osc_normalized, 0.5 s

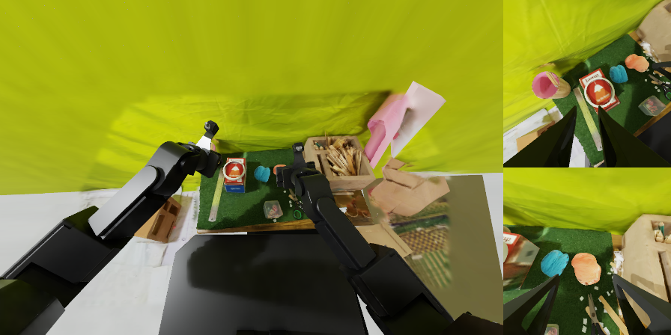R 501 -109 103, 69 12 -71, 17 -99 0, 82. L 497 142 174, 49 -30 -82, -51 -86 1, 31. Base. Camera 220 27 605, 50 0 -87, 0 -100 0

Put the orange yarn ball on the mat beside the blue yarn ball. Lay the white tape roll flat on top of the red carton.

done
